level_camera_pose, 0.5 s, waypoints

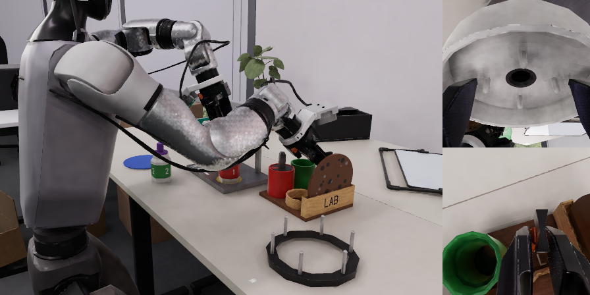R 207 249 713, 68 71 17, 24 0 -97, 13. L 12 196 804, 38 92 -9, 23 0 97, 74. Camera 327, 0 29 96, 100 0 0
R552562428568571517524500403013 L503549451538592491523500597074

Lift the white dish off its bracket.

R552562428568571517524500403000 L504550451539592490523500597050
